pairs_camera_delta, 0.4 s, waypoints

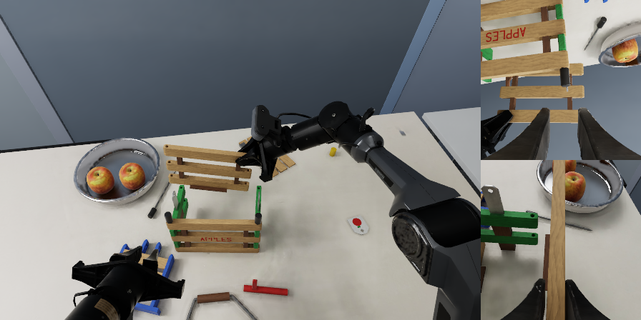R 1 -4 721, -79 32 51, 7 -79 61, 12. L -161 165 534, 7 -19 98, -98 -17 3, 23. Camera 746, 0 -65 -76

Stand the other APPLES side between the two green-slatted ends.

R: position x=+14 y=+18 z=+26 rotation rx=-1.5 ry=+1.3 rz=-3.2 grip=-12 | L: position x=+0 y=+0 z=+0 rotation rx=+0.0 ry=+0.0 rz=+0.0 grip=+1
